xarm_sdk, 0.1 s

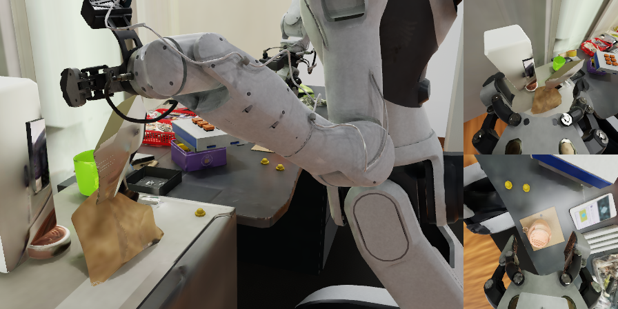R 289 -306 146, 14 42 -90, 95 -32 0, 100. L 361 445 356, 89 -39 -25, -40 -92 -1, 120. Camera -169 1136 543, 36 -86 -35, -92 -39 -1
right.set_servo_cartesian([289.3, -306.2, 145.8, -179.8, -26.1, 71.3])
right.set_gripper_position(704)
left.set_servo_cartesian([360.8, 444.6, 355.5, -177.8, -75.5, -25.8])
left.set_gripper_position(850)

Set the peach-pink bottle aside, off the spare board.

right.set_servo_cartesian([279.8, -317.3, 144.8, -180.1, -27.2, 66.5])
